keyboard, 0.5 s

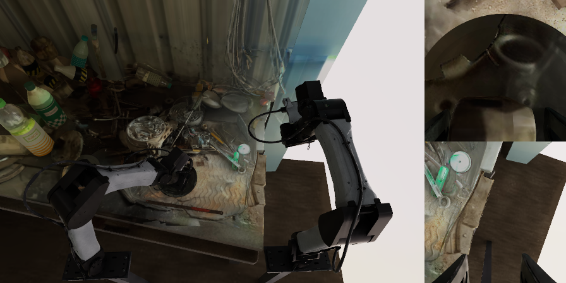R 243 667 464, -6 94 34, 98 -2 21, 42. L -149 910 453, 7 91 42, 91 11 -39, 72. Camera 940, -1 83 56, 100 1 0

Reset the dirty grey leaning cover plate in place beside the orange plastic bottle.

R> a44 f36 w20 k5 q7 l2 x2 L> a2 r23 s10
